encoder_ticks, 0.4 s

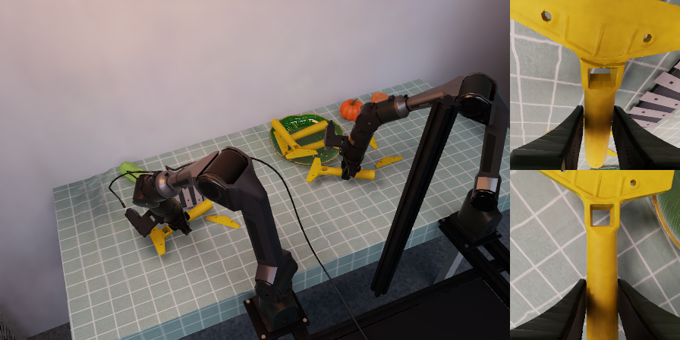R joints 38 105 -62 -2 43 -15, 279 -74 62, 11 7 -99, 82 -58 5, 26. L joints 38 108 -61 -32 53 -47, 308 420 64, 23 -33 -91, 95 27 15, 24. Camera -459 557 1016, 64 -29 -71, -42 -91 0
2481,3241,1344,2028,2532,1877,26,2485,3278,1355,1685,2653,1517,24

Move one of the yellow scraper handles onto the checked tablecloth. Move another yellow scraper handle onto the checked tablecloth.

2503,3228,1380,2071,2502,1720,21,2585,3277,1384,1723,2686,1631,20
